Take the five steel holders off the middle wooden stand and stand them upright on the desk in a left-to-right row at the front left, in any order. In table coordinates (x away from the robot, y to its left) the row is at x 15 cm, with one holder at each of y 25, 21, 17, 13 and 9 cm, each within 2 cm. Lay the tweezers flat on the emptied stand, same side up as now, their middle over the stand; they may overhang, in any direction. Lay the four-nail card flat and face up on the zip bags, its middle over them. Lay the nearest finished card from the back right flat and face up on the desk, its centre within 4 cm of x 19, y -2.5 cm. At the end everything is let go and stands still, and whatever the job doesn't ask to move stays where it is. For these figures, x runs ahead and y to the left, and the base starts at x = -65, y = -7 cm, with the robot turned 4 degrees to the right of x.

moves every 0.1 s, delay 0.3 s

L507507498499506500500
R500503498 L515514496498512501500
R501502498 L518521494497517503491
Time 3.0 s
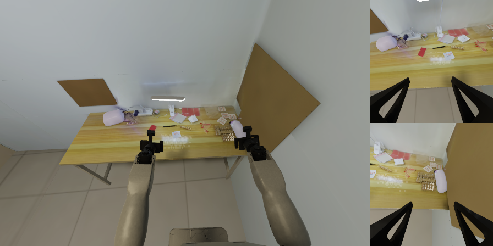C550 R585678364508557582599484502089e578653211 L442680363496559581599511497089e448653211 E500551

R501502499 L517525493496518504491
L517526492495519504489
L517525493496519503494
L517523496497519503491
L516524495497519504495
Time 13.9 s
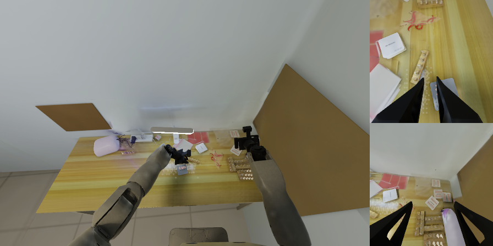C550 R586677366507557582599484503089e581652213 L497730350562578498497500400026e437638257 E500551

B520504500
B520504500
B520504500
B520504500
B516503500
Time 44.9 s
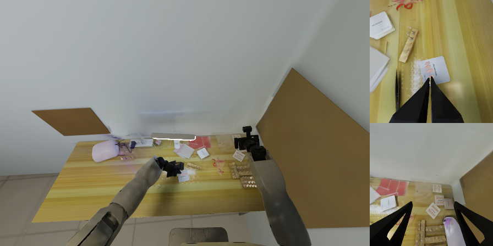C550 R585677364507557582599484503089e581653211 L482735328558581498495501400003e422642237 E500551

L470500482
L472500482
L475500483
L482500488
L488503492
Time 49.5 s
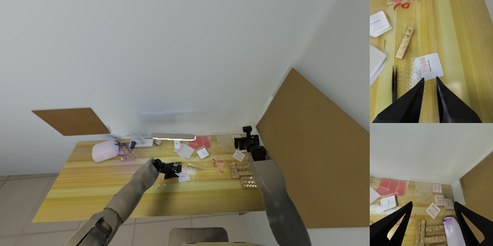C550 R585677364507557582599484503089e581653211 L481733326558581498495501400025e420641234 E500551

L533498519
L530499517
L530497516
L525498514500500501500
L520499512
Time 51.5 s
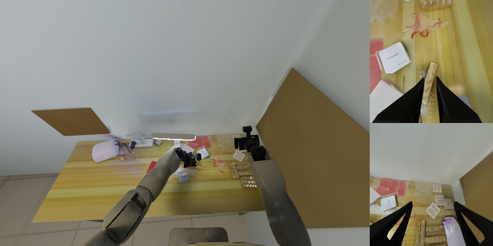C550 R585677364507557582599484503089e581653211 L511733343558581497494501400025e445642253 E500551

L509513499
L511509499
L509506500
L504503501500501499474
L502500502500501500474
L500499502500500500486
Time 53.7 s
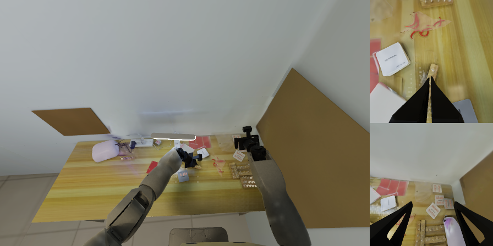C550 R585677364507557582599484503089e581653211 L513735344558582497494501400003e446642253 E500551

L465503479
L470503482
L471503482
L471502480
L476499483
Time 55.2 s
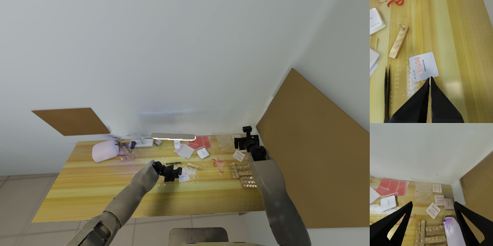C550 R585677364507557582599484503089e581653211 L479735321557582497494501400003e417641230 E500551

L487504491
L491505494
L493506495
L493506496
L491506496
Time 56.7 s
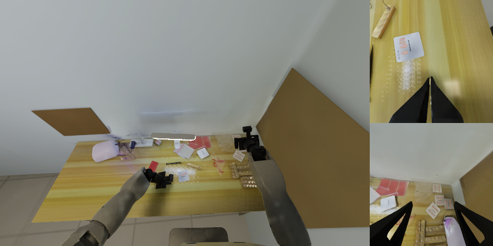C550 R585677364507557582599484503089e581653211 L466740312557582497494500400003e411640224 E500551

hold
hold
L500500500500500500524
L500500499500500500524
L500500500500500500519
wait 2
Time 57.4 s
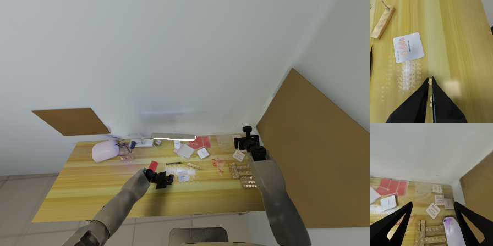C550 R585677364507557582599484503089e581653211 L467741312557582497494500400015e411640224 E500551

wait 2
L500491500
L500482499
L513479507
L520483515
L517491512
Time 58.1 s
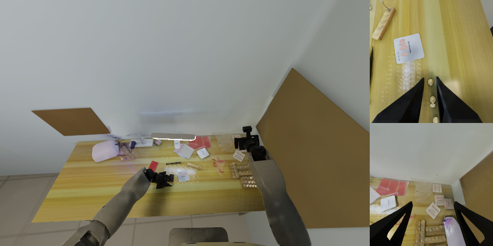C550 R585677364507557582599484503089e581653211 L468739313558582497494501400026e411640224 E500551

L526494515
L530497518
L528498517
L531497518
L530499518
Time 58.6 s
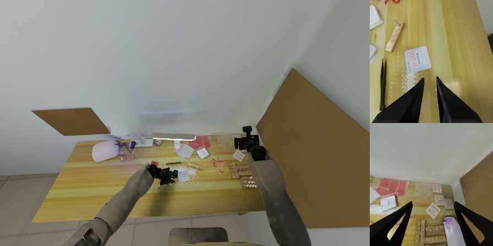C550 R585677364507557582599484503089e581653211 L475734317557582497494500400026e413640226 E500551

L525499517
L530497518
L531498519
L527499516
L530497517
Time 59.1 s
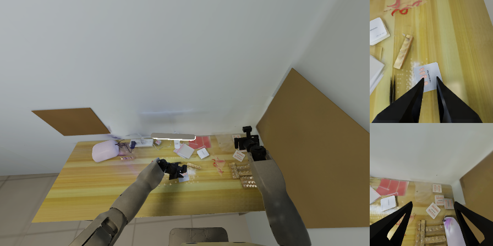C550 R585677364507557582599484503089e581653211 L489733325558582497494501400026e423643234 E500551

L531498519
L526499517500500501500
L526496516
L522497514
L518500512
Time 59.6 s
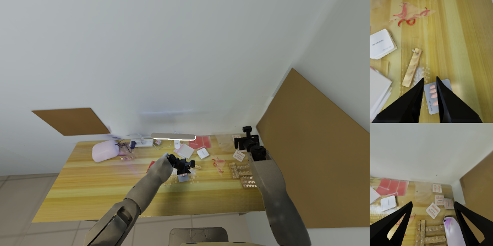C550 R585677364507557582599484503089e581653211 L502734333557582497494500400026e434644242 E500551

L516499510
L512499508
L509499507
L507500506
L507500505
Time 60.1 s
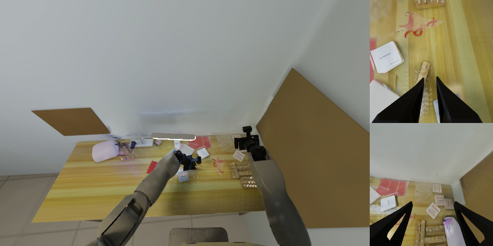C550 R585677364507557582599484503089e581653211 L511733338557582497494500400026e442644248 E500551

L507499505
L507499505
L506499505
L504500503
L502500501
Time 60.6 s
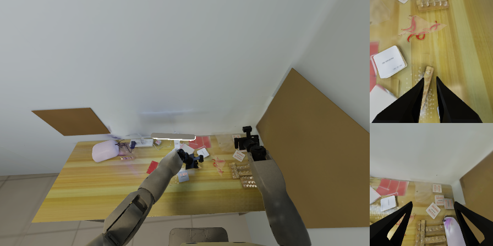C550 R585677364507557582599484503089e581653211 L515733340557582497494500400026e445643251 E500551

hold
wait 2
L502507501
L506513501
L506509501
L509506500
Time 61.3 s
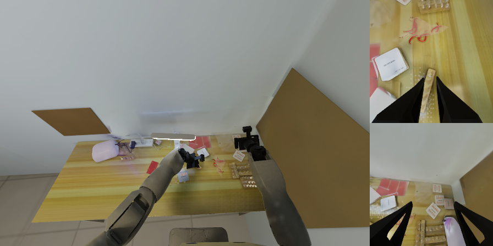C550 R585677364507557582599484503089e581653211 L516733341557582497494500400026e447643252 E500551

L507507502
L506509503500500501500
L505505501
L504500501500500500473
L502498501500500499473
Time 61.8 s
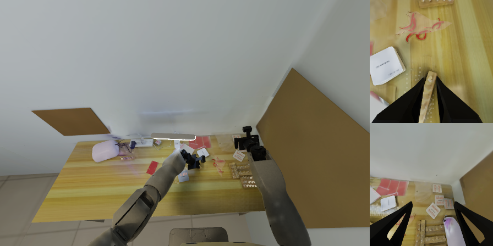C550 R585677364507557582599484503089e581653211 L518739342557582497495500400026e452642254 E500551

L500498501500500500486
hold
hold
hold
hold
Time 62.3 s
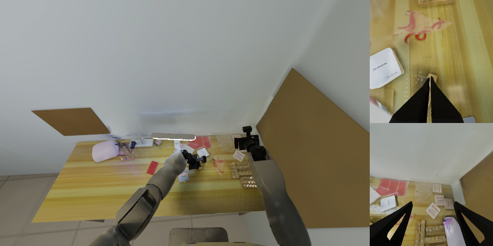C550 R585677364507557582599484503089e581653211 L520740342556582496494500400003e453642255 E500551

L496494500
L492488499
L493490499
L492498500
L496503497
L499502497
L499502498
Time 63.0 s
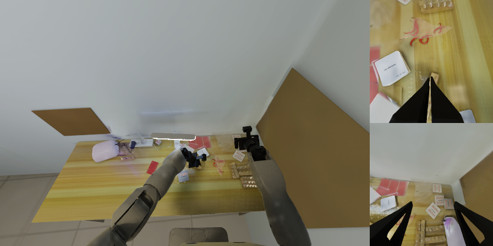C550 R585677364507557582599484503089e581653211 L519735344557582498494502400003e451642255 E500551

L500501498
hold
hold
hold
L492500494
L484500489
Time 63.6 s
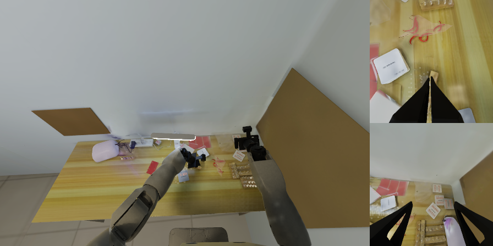C550 R585677364507557582599484503089e581653211 L518735343556583497494501400003e450642254 E500551

L472502481
L464503478
L467502480
L468501481
L469500480
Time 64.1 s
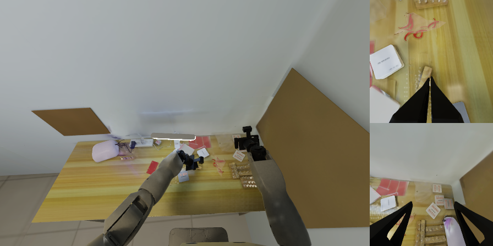C550 R585677364507557582599484503089e581653211 L515735339557582497493501400003e446643250 E500551

L472499482
L468501480
L467501479
L471499481
L470500480
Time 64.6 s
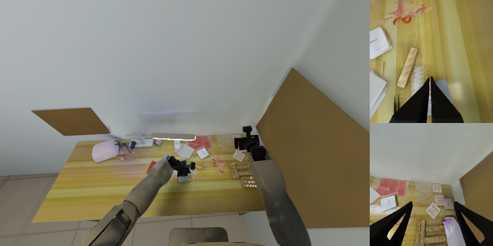C550 R585677364507557582599484503089e581653211 L499736328556583497494500400003e431644239 E500551

L472500481
L474500483
L480500488
L486502491
L489504493
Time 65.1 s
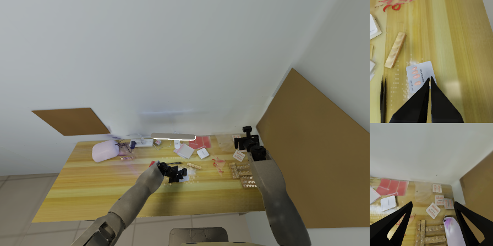C550 R585677364507557582599484503089e581653211 L486736319556583497494500400003e421643230 E500551

L490504495
L490504495
L491504496
L493503497
L495505499
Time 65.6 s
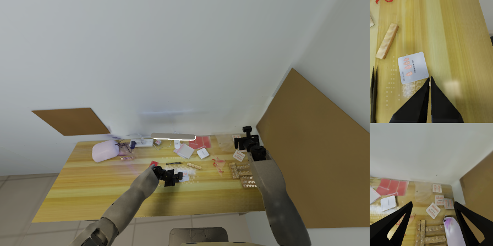C550 R585677364507557582599484503089e581653211 L480737314556583496493500400003e416642226 E500551

L497507500
L498507501
L500503502
L502500502
L502499502
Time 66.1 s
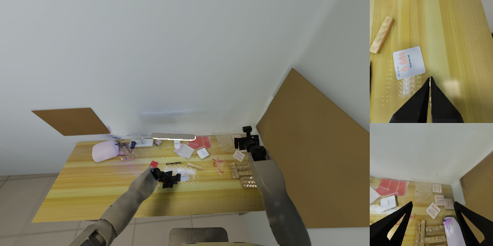C550 R585677364507557582599484503089e581653211 L477740313556583496494500400003e415642225 E500551

L502499502
L501499502
hold
L501500501500500499524
L501500501500500499524
L500500500500500500519
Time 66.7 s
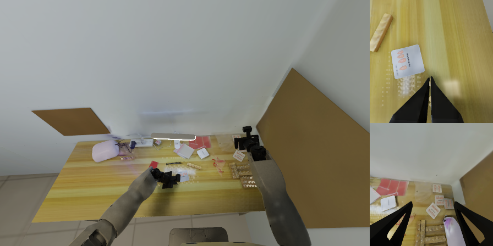C550 R585677364507557582599484503089e581653211 L476741312556583496494499400003e416642225 E500551

hold
hold
hold
hold
L500491500
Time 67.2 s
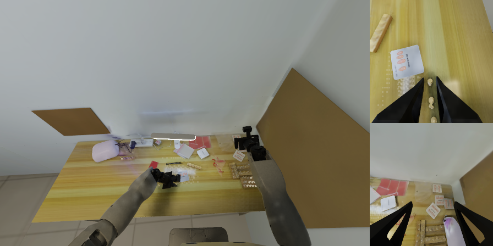C550 R585677364507557582599484503089e581653211 L477741312556583496494499400026e416642225 E500551

L500482500
L500481515501499501500
L495488530501497502500
L496495524500497502500
L499497531500497502500
L502501534500497502500
L501503532500497502500
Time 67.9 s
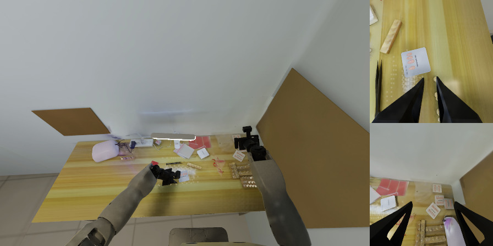C550 R585677364507557582599484503089e581653211 L476736318555583497496500400026e415641227 E500551

L502500534501497501500
L500502536501496502500
L500504531500497502500
L502501530500497502500
L503500527
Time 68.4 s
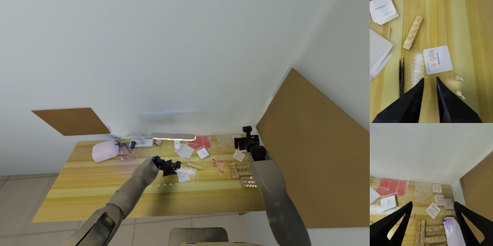C550 R585677364507557582599484503089e581653211 L475736333553585501501500400026e422641238 E500551

L501501523500498501500
L501501519
L501501514501499501500
L501501511501499501505
L501501509500499501505
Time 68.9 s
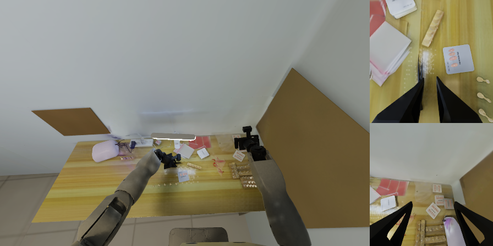C550 R585677364507557582599484503089e581653211 L475737345550586503506500400026e429640249 E500551

L501501508
L501501509
L502500509
L501500508500499501500
L502500505
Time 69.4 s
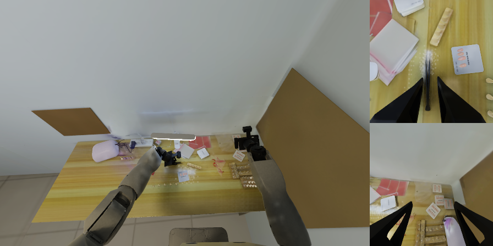C550 R585677364507557582599484503089e581653211 L474738350549587504508500400030e432639253 E500551

L501501502
L500501499
hold
hold
hold
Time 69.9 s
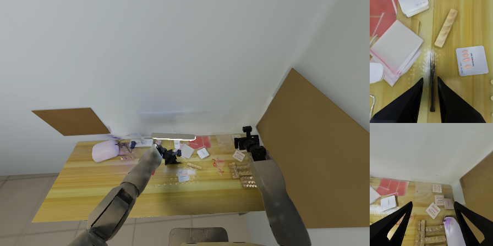C550 R585677364507557582599484503089e581653211 L475737352549587504508500400030e434638256 E500551

L500504499
L500506498
L500506498
L501506498
L502507498
L502506499
L501505499
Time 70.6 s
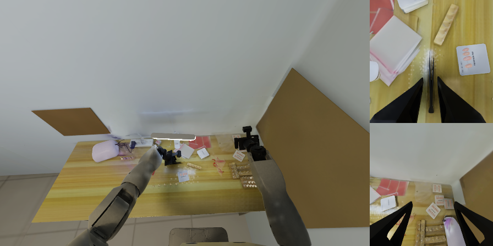C550 R585677364507557582599484503089e581653211 L474740352548587504509500400030e434638256 E500551

L500505500
L500504500
L499504500
L499504500
L497505500
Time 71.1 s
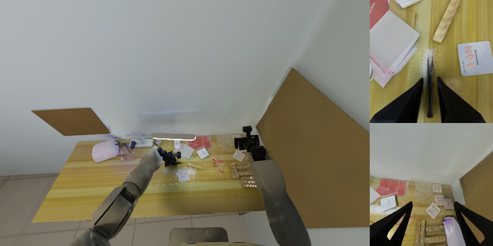C550 R585677364507557582599484503089e581653211 L474743351548587504509500400030e436638256 E500551

L497506500
L496507500
L500500500500500500500
L500500500500500500500
hold
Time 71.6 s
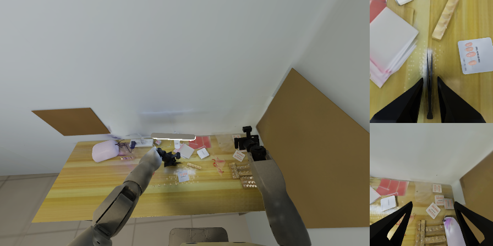C550 R585677364507557582599484503089e581653211 L473744351550587503507499400030e437638258 E500551

hold
L500500499500500500469
L500500499500500500469
L500500500500500500482
L501500499500500500489
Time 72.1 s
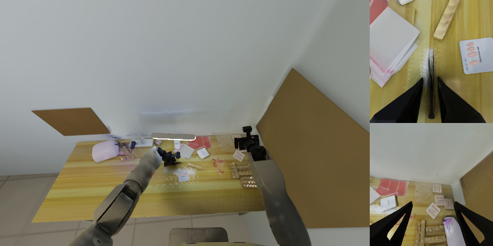C550 R585677364507557582599484503089e581653211 L473744352549587504508500400023e437637259 E500551

L500500500500500500489
L500500500500500500489
L500494500
L500488500
L500485500
L496486500
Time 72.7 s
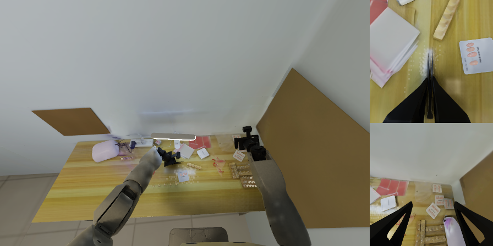C550 R585677364507557582599484503089e581653211 L473743351549587503507500400011e437638258 E500551

L495491500
L497496501
hold
hold
hold
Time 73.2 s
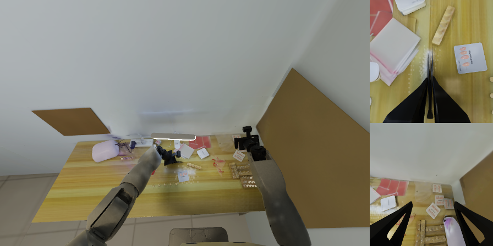C550 R585677364507557582599484503089e581653211 L474738351549587503506500400011e433638255 E500551

L509499499500501500490
L517499497500503500490
L529497496500505500490
L539497494500507500490
L537496496501506499490
L536496497501506499490
L535496496501506500490
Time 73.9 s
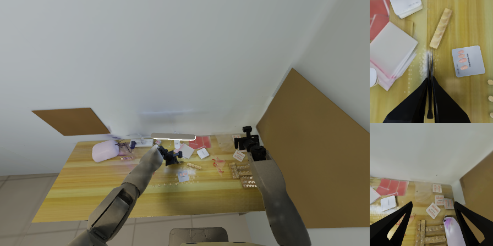C550 R585677364507557582599484503089e581653211 L478738350548587501503499400011e435638255 E500551

L531496497500505500490
L533495498500505500490
L533495499501505500490
L530495499501505500490
L522497499501504499490
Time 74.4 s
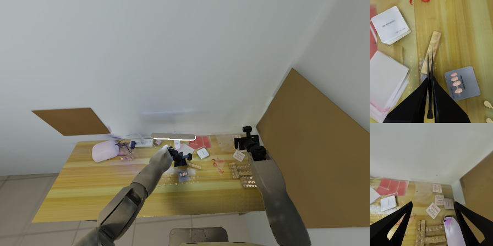C550 R585677364507557582599484503089e581653211 L494738346549587496494499400011e441640256 E500551

L517500500
L514502501501502500490
L512503500
L511502499500502500490
L510501500
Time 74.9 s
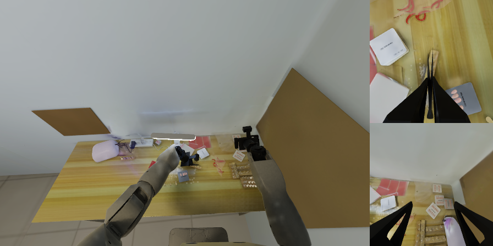C550 R585677364507557582599484503089e581653211 L505737345549587494488500401011e446640257 E500551

L507502501500502500490
L505503502
L503505502
L502505502
L501503501
